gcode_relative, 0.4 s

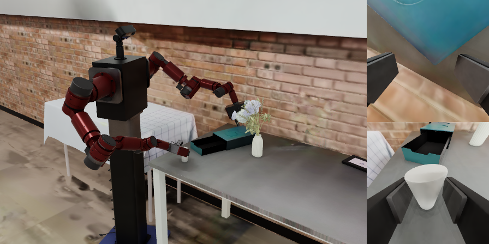R 410 -76 59, 30 81 -50, 94 -34 1, 41. L 649 423 83, 38 13 -92, -93 6 -37, 73. Camera 991 -1676 856, -32 88 -34, 94 34 0

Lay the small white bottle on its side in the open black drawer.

T1 G91 G1 X0.0 Y0.6 Z1.0 A0.3 B0.0 C0.1 S24.0
T2 G91 G1 X0.5 Y0.3 Z-21.1 A0.0 B0.0 C0.0 S72.5
